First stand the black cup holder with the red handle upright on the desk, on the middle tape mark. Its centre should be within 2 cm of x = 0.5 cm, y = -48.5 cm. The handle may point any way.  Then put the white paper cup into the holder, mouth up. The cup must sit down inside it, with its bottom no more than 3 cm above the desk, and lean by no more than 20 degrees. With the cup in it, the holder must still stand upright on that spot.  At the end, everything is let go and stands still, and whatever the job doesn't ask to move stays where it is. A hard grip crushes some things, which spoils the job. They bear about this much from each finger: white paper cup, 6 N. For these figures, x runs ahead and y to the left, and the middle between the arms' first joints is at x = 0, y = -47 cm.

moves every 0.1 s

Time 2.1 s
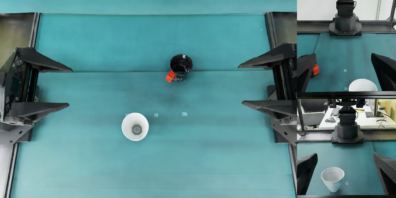C574 R546596282400500502502499600067 L463599284600504499499500400067

R493507507500502494464 L507506503500499506465
R487514513501505488464 L515512506501498513465
R478523527500509479477 L525521510501497522477
R473527535500511473495 L531526513501496527495
R475532541499512470500 L532531513500497531500
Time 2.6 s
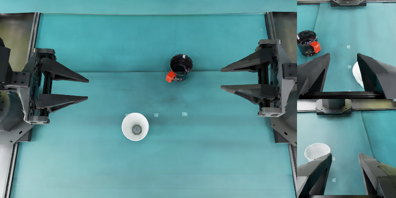C574 R539607291405528511511496599032 L471609286595532501500502400032

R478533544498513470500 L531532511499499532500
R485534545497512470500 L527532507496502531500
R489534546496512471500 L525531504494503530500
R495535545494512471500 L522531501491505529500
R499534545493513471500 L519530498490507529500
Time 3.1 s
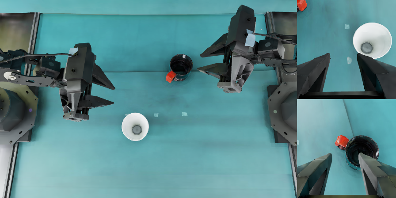C574 R535625307429567522525494597032 L480624287570571495495499400032

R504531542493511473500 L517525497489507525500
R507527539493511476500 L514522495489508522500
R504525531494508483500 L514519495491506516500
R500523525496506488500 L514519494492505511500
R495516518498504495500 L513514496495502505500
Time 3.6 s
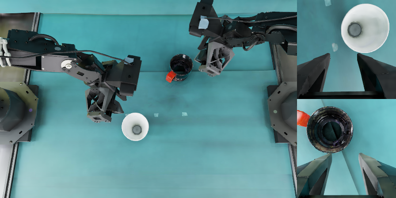C574 R538643322463590521535493593032 L486640283539589477486481403032

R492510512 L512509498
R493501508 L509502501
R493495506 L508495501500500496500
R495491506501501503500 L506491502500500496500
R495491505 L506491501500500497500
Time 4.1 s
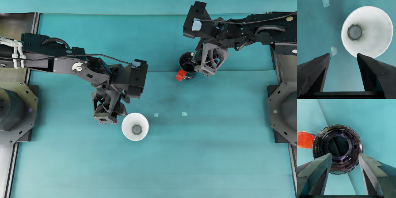C574 R537646323465591520536493593032 L487643283537589476486479403032

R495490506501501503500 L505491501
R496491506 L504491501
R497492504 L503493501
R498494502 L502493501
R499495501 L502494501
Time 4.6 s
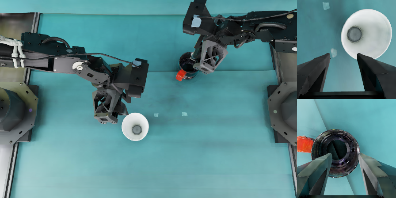C574 R536645325463591521537493593032 L488642283538589475485480403032

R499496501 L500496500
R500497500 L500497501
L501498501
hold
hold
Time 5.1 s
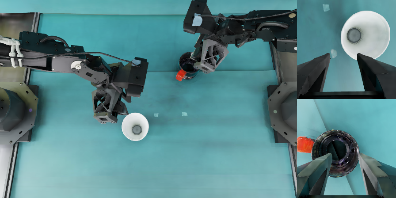C574 R536644325463590521537493593032 L489641283539589475485480403032

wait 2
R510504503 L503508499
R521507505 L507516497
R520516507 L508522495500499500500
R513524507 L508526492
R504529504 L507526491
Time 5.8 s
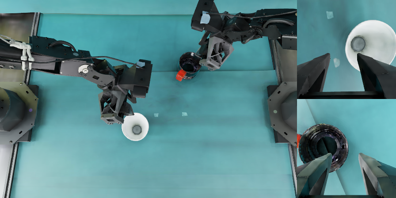C574 R540646328461589523537493593032 L492645283542588477487480403032

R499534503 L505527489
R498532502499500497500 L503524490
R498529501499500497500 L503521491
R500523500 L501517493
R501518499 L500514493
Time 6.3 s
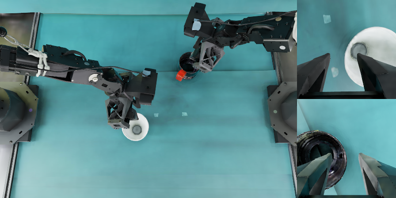C574 R537655330461589523536492593032 L495652281541588477487480403032

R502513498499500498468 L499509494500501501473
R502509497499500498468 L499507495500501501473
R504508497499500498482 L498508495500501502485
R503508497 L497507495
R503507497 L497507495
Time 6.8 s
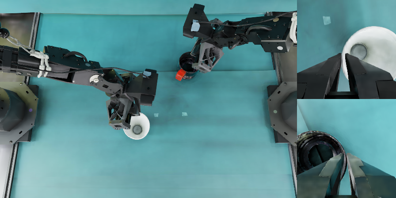C574 R537656330462589523536492593003 L495652281542588477487480403003

R502507496 L497508495
R503507497 L497507495
R503502497 L497498495
R504498497 L497491495
R503487497 L497475495
